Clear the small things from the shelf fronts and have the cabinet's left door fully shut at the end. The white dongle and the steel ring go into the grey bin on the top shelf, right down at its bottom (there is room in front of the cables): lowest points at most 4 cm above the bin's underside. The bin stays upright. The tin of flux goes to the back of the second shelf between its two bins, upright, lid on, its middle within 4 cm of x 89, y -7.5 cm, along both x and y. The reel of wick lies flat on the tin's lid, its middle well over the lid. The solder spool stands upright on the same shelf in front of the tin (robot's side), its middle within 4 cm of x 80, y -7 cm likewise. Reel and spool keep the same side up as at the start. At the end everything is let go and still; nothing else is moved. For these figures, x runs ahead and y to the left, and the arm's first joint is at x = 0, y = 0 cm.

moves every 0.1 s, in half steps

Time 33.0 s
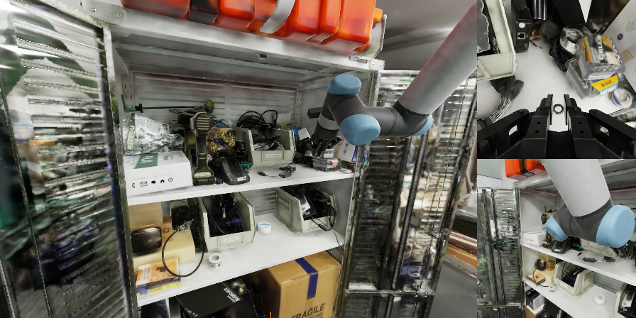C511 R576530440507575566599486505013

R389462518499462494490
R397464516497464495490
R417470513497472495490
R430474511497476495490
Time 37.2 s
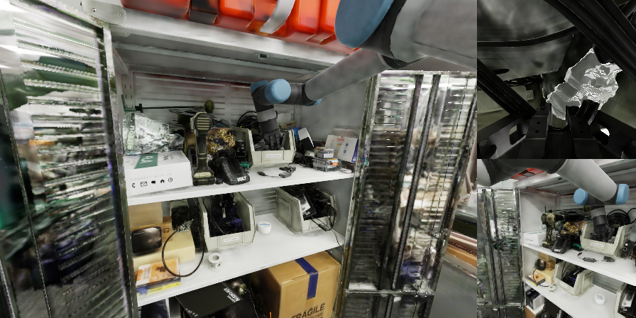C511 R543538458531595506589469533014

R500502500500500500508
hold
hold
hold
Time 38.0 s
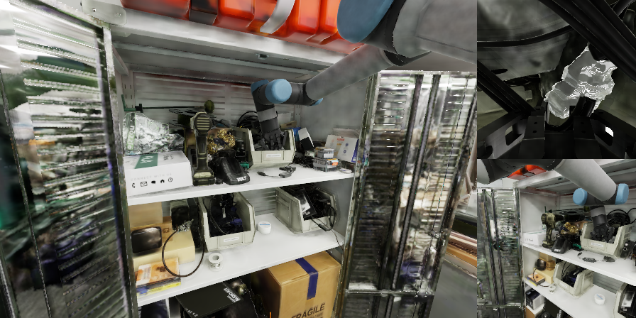C511 R544537459530595509590468530021

R504464503525502501500
R504460503532504502500
R503458501538502504500
R504462498540504505500
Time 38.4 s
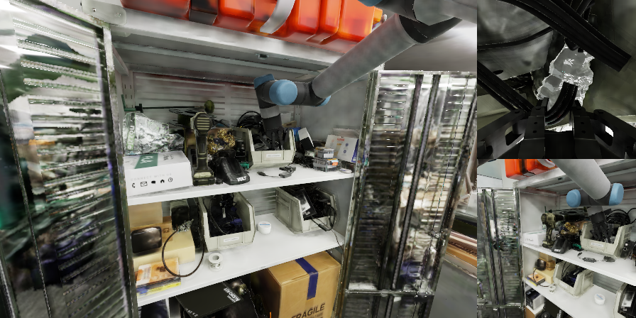C511 R545532459529592527591465522021

R503462496541502507500
R506464495539504508500
R505466493540502510500
R507468488537500513500
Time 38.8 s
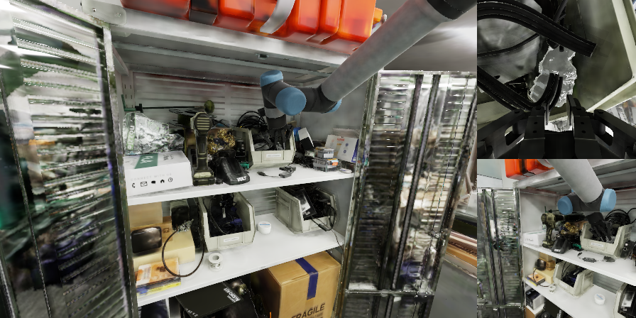C511 R547528458525584548593466511021

R508468480535498517500
R512474474525494519500
R515478471518490523500
R523490465507488523500
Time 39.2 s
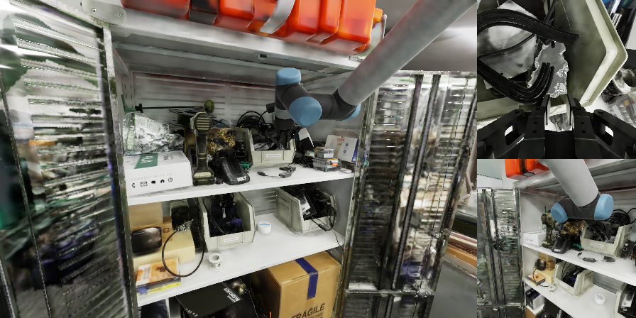C511 R548526454515578560596474510021

R531496458502486523500
R555506458504490518479
R574512460508494512479
R599522466516512506480
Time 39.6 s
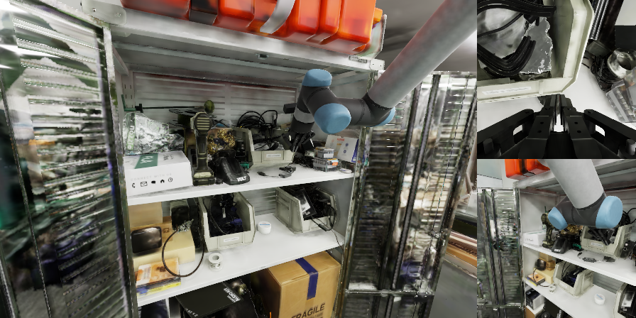C511 R559529446501577563598486515003

R611526469519526502495
R619528471521540501500
R618532472519546502500
R615534476518550505500
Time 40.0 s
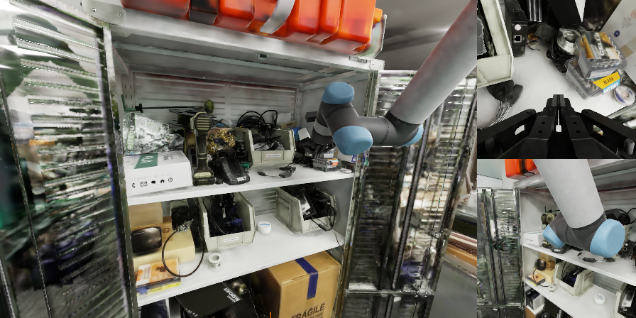C511 R580534440517569570599487489001

R614534479519550507499
R605532487519546507499
R597530493519544507499
R580524501518536505499
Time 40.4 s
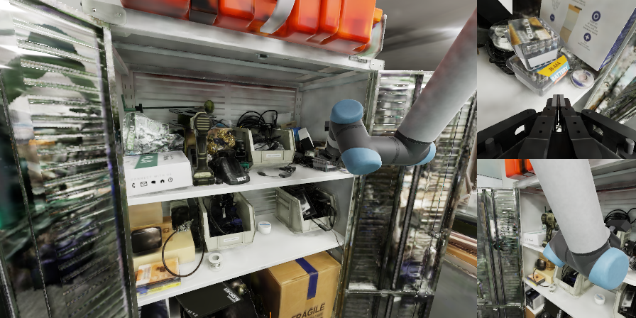C511 R599540438535562570592494460001

R570520502516532506499
R546512504512520503499
R533508504508516503499
R515502504504506500499
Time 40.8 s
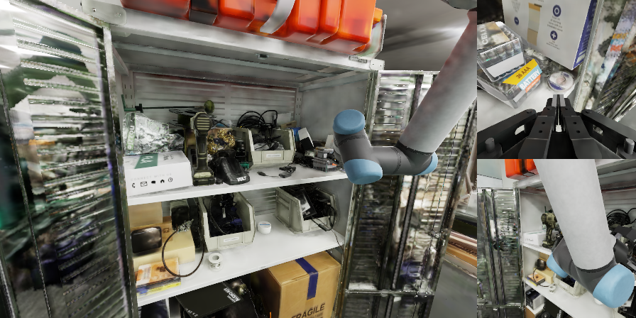C511 R607543438542558570586499448001

R508500503
hold
hold
hold
R510498515
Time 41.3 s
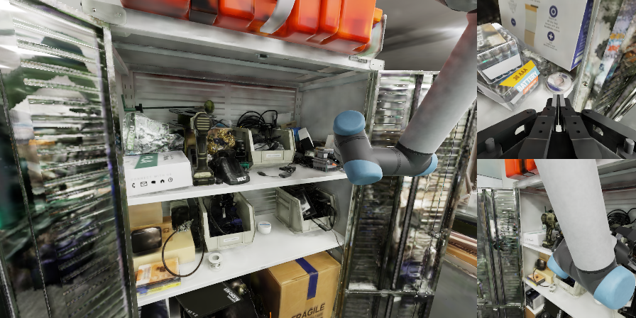C511 R608543439543557570585500448001

R519500531
R529502546
R531504551
R524506542
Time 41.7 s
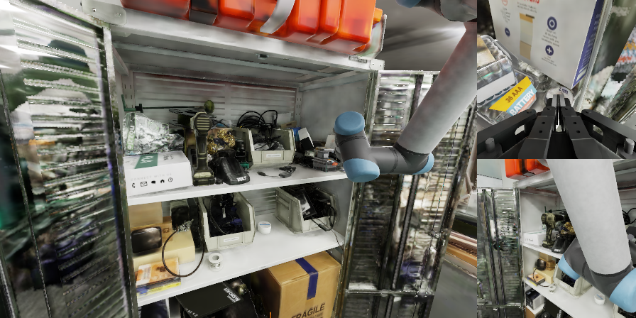C511 R613543447543557570585500448001

R516510528
R505512511
R502512504
R500510500
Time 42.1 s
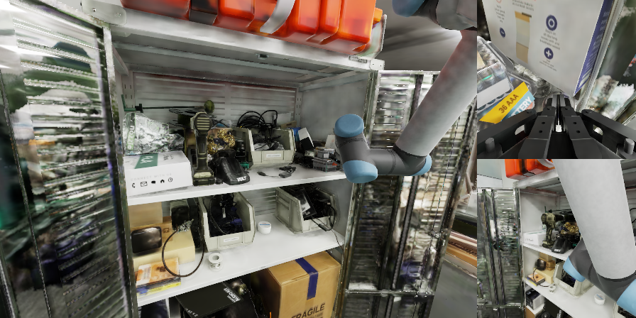C511 R614545449543557570585500448001

R498508501
R498504501
hold
hold
R499504498
R499504498
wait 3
R488504494
R477504489
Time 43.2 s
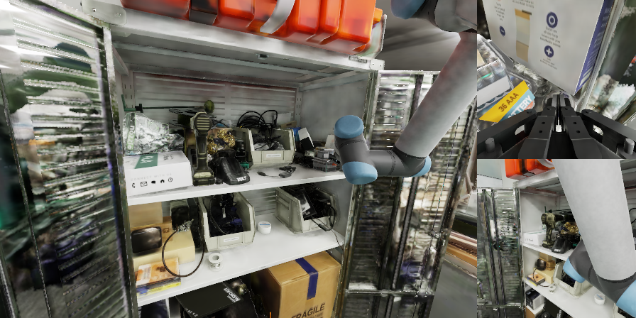C511 R613546449543557570585500448001

R469502486
R477502489
R477502489
R473502486
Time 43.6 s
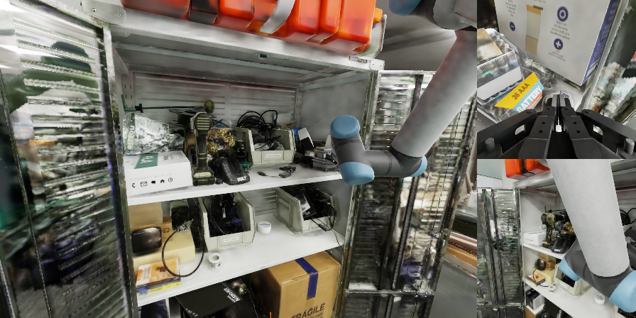C511 R610546447543557570585500448001

R465502483
R465502483
R473500486
R474500488
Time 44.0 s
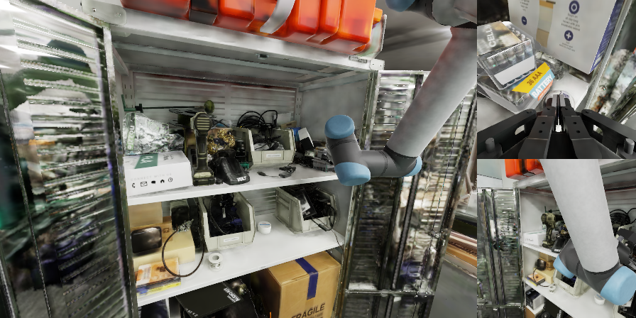C511 R605546445543557570585500448001

R477500489
R474500488
R477500489
R478500491
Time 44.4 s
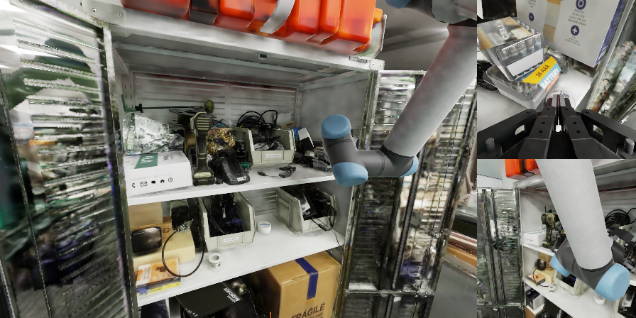C511 R601546443543557570585500448001

R480500492
R482500491
R488500493
R488500493
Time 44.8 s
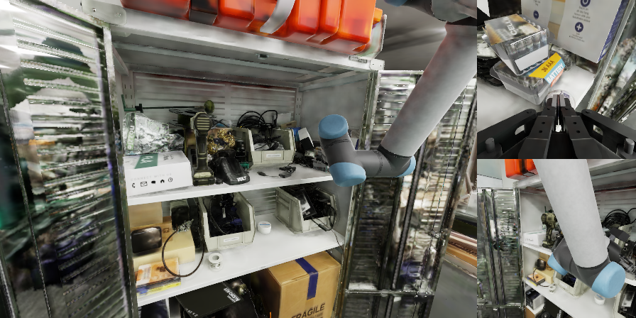C511 R599546442543557570585500448001

R488500494
R486498494
R488500493
R488498493
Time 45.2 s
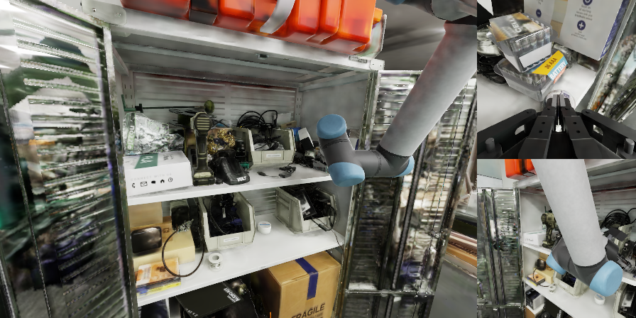C511 R597546441543557570585500448001

R488498494
R491486495
R494476496
R496476497
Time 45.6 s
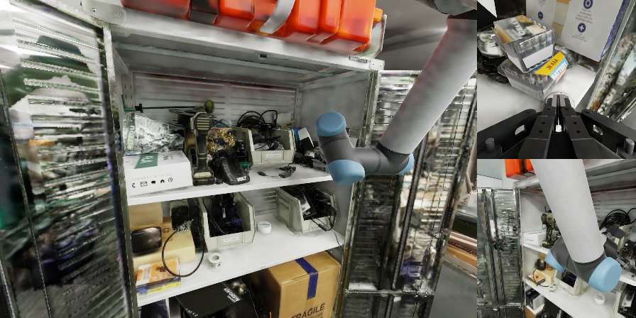C511 R597544441543558570585499448001

R496488500
R496496500
R496496500
R500500500
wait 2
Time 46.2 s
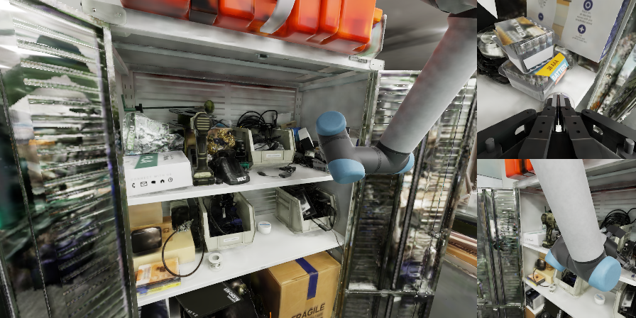C511 R596544441543558570585499448001

hold
hold
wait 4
R500494496498490501540
R501490493497480504540
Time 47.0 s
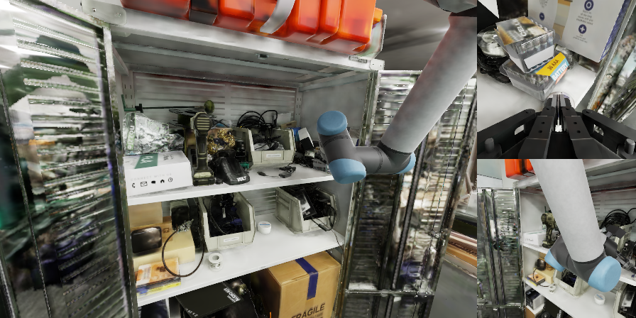C511 R596543440540558571587499451008

R506488486495458504540
R511488486497444504540
R516492483498432501534
R518496487500430500522
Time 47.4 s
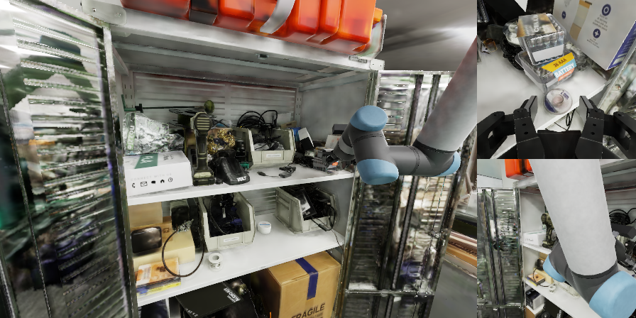C511 R598542437512560579599501484057

R517498490500440500510
R516500492499450498500
R511500495501468497500
R509502496501478497500
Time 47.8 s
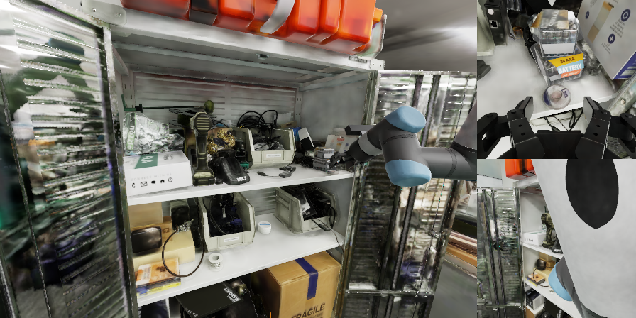C511 R600542436489560579599500514062

R504500500500492500500
R504502500
hold
hold
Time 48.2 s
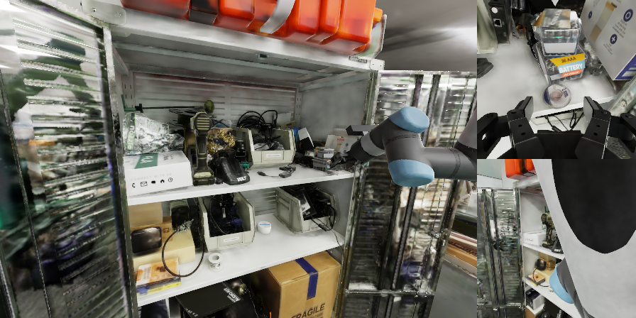C511 R600542436487561579599500516062

hold
R500506513
R495514527
R492524539
R491530542
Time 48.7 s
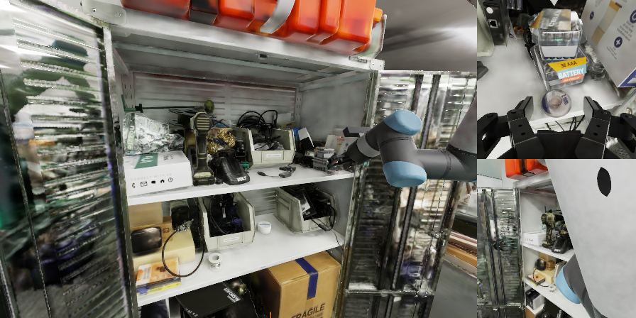C511 R600545441487560579599500516062

R493528532
R494526520
R496518506
R497512504
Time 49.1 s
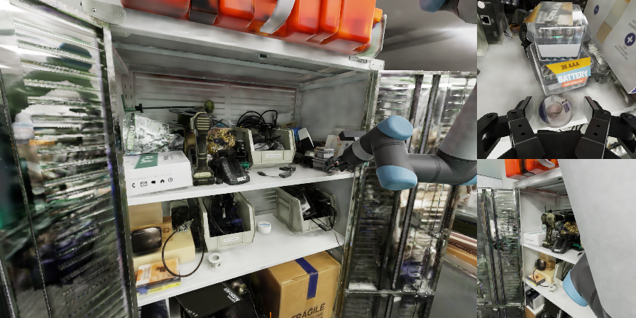C511 R599548444487560579599500516062

R497506499500500500460
R496506502500500500460
R497506499500500500460
R497506499500500500460
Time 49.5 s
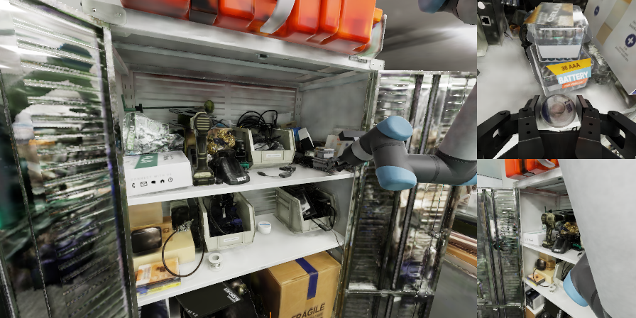C511 R599548445487560579599499516043

R499506498498500501460
R497506499498500501460
R499506498497498499460
R499506498
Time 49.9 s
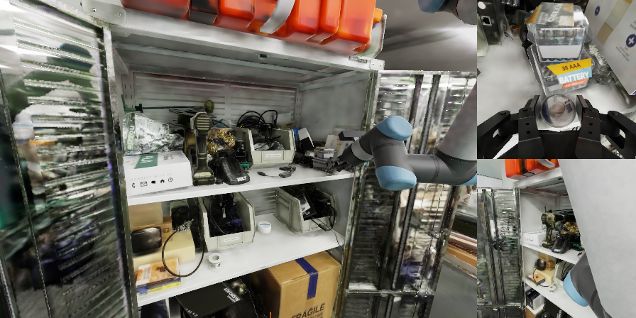C511 R599548445487560579599499517043

R499506498
R499506498
R499506498
R501492488
R502480477495500498490
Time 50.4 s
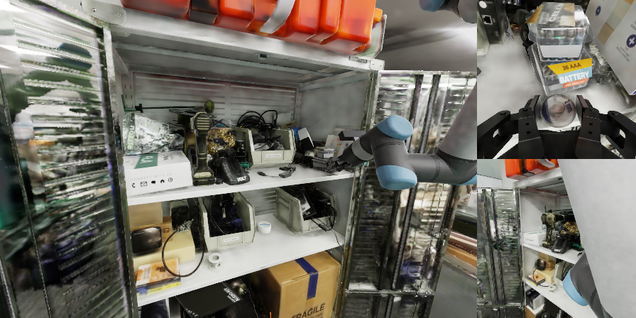C511 R599548444487560579599499517043

R504476449489502492490
R505482431486502485490
R501502424487500482490
R497518433490498483490
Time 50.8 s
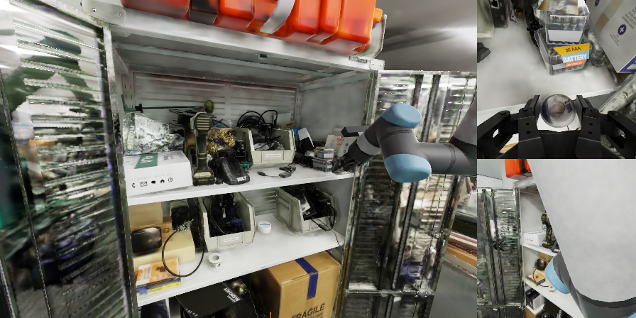C511 R599545433492567574598493516043

R484550443495492489490
R472570451501488493490
R458582473509484500490
R454578491513484505490
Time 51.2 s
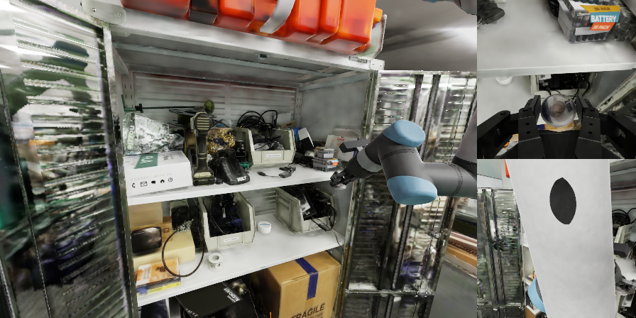C511 R594558425490567574597488523043

R440580518521488512490
R428584530526492517490
R415592545527494518490
R411594550525494515490
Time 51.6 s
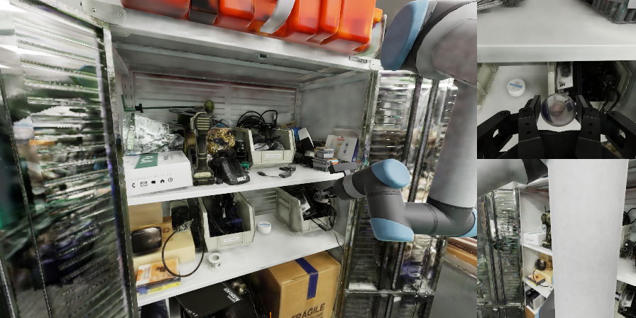C511 R581574431480553582596494527043

R409596555520494510490
R409596555520494508490
R411592556519492507490
R412592553516492506490
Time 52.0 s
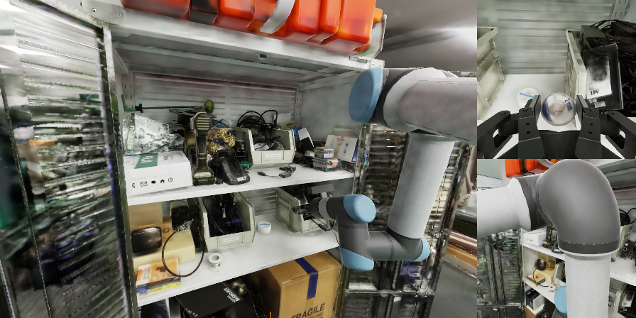C511 R565591441474541587595495531043

R418584551504496503490
R422580546489500501490
R425574547476500496490
R424574545471498494490
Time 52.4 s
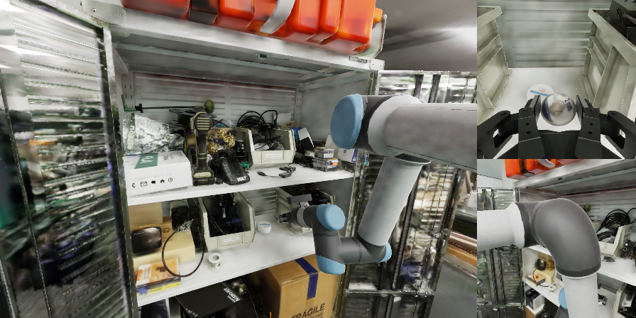C511 R551605450473548583595497532043

R435564540473498495490
R445554533479498497490
R464536522486500498490
R474526515488500499490
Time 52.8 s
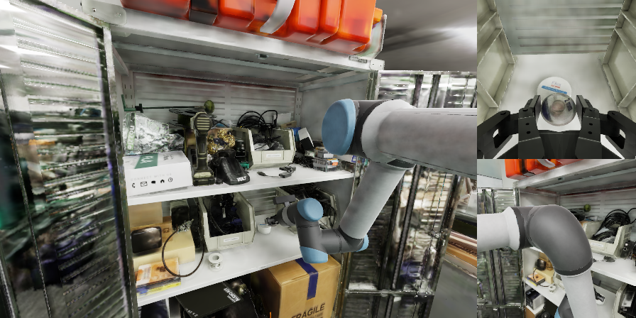C511 R542614456474559576594499533043

R487514504
R494508501
hold
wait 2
R493506517
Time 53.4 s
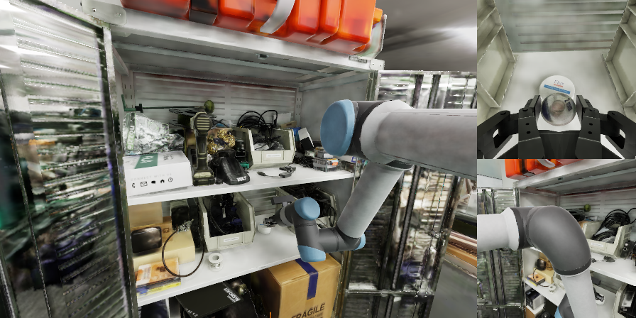C511 R540615457474561575594500533043

R486510536
R479516559
R478520564
R483524548
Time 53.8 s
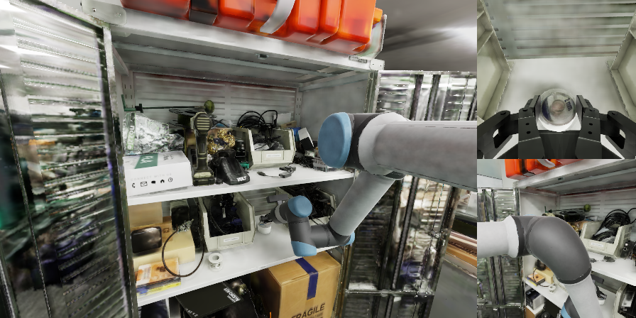C511 R537617465474560575594500533043

R489526528
R495516509
R498508505
R500502500
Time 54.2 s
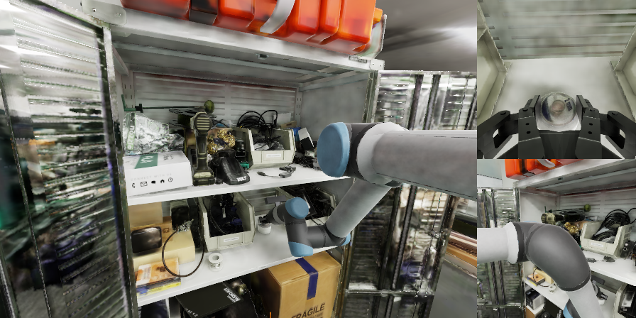C511 R536620469474560575594500533043

hold
hold
R500500500500500500514
R500500500500500500514
R500500500500500500514
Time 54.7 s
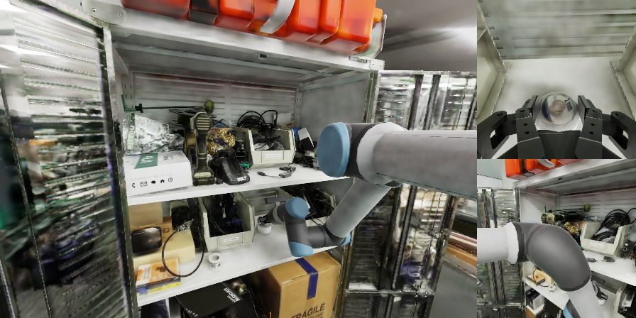C511 R536620469474560575594500533053

R499500498500500500509
hold
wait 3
R505488487
R509476473501498497500
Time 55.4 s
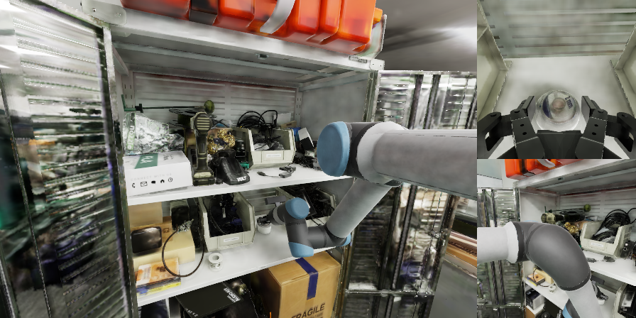C511 R536620467474561575594500533057

R515468444503494492514
R517464425505492487514
R514474396506482480513
R507480386503472474500
